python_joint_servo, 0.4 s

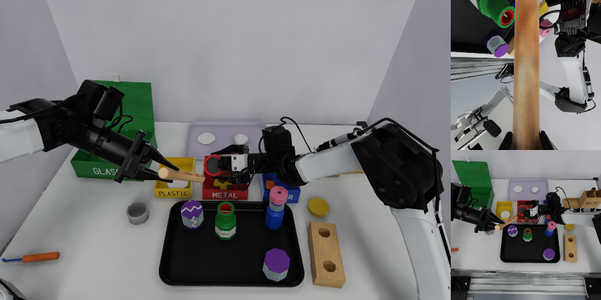R joints 36 129 79 30 -43 -59, 399 32 122, 16 95 -25, -72 -6 -69, 59. L joints -31 80 71 -42 52 -86, 224 117 271, -7 -86 -50, 62 -43 66, 21. Camera -169 5 677, 75 0 -66, 1 -100 1
right.servo_j([0.621, 2.250, 1.379, 0.521, -0.742, -1.035])
right.gripper.move(0.059)
left.servo_j([-0.548, 1.403, 1.234, -0.731, 0.906, -1.508])
left.gripper.move(0.021)

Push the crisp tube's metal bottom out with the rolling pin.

right.servo_j([0.626, 2.258, 1.380, 0.487, -0.760, -1.043])
right.gripper.move(0.019)
left.servo_j([-0.552, 1.414, 1.238, -0.648, 0.952, -1.510])
left.gripper.move(0.000)
